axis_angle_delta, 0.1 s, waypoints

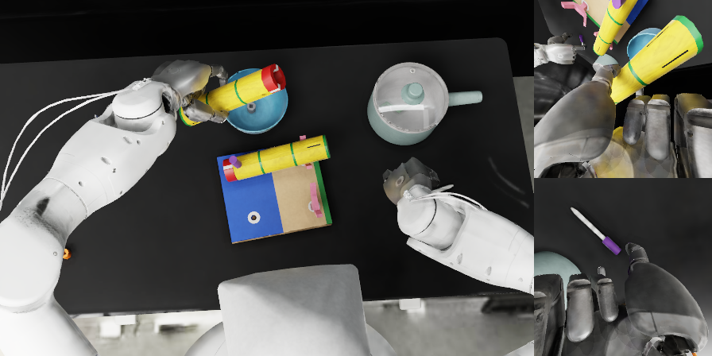R 390 -302 48, 6 -44 -89, -99 -13 0, 63, tips -64 -54 201, -60 -129 200, -30 -76 98, -10 -80 92, 9 -86 81. L 576 67 212, -6 -44 -90, 100 -3 -5, 45, tips -49 69 195, -50 126 196, -25 80 96, -5 82 91, 13 87 82. Camera 124 27 1283, 26 -3 -96, -11 -99 0

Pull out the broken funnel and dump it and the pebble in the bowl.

right position: 6.3 4.2 3.8; rotation: 0.94 0.02 -0.35 12.9; gripper: 6.5; thumb: 0.0 0.0 0.0; index: 0.0 0.0 0.0
left position: 0.0 -0.1 -0.1; rotation: -0.83 0.45 0.33 0.1; gripper: 3.7; index: 0.0 0.0 0.0; middle: 0.0 0.0 0.0
